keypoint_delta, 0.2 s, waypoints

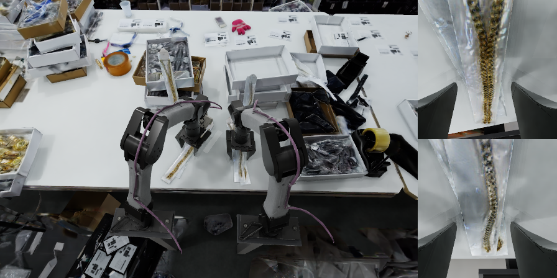R 124 862 425, 0 100 -1, 100 0 -1, 64. L -88 859 462, -1 100 -1, 84 0 -54, 65. Camera 878, 0 86 51, 100 0 0

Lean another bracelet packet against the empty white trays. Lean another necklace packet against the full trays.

R500500500495500500504500500 L500502500495500501503501496
